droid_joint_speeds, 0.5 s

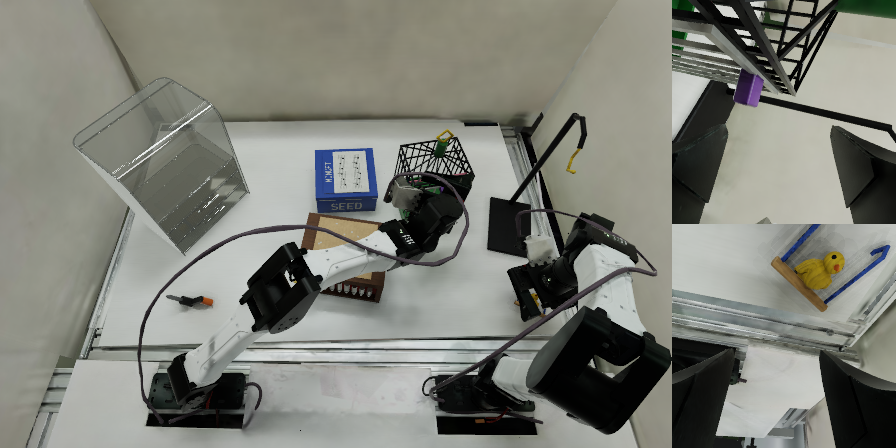R joints -33 79 54 -63 -2 -47, 157 -428 96, 5 2 -100, 25 -97 0, 71. L joints -61 142 118 4 -33 -103, 404 -270 179, 87 -40 -28, 26 -11 96, 87. Camera -80 2 882, 50 1 -87, 1 -100 -1

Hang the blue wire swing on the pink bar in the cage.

[-0.03, 0.03, 0.02, 0.00, 0.01, -0.16, 0.21, 0.00, 0.00, 0.00, 0.00, 0.00, 0.00, 0.01]
